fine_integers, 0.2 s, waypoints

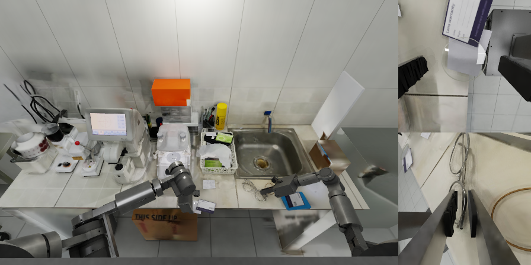R 519 -339 29, 9 70 -70, 64 -58 -50, 13. L 458 33 44, 1 -16 -99, -100 -3 0, 89. Base. Camera 55 -1 937, 70 -1 -71, 0 -100 0
51863,-33855,2884,-22686,-7775,-4426,1312,45833,3258,4398,21670,-21124,1764,8927,0,0,0

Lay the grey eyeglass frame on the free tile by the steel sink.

51847,-33847,2926,-22682,-7784,-4440,2834,45912,3201,3710,21747,-21125,1922,8875,-14,-19,10
